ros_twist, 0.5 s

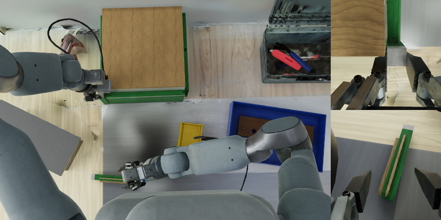R 106 197 57, -17 68 -71, 97 24 0, 59. L 417 262 139, 0 -15 -99, -100 0 0, 22. Camera 133 31 1330, 18 -1 -98, -3 -100 0

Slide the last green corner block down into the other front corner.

right_twist: {linear: {x: 0.000, y: 0.000, z: 0.000}, angular: {x: 0.00, y: 0.00, z: 0.00}}
right_gripper: {position: 0.058}
left_twist: {linear: {x: 0.002, y: 0.000, z: 0.000}, angular: {x: 0.00, y: 0.00, z: 0.00}}
left_gripper: {position: 0.036}
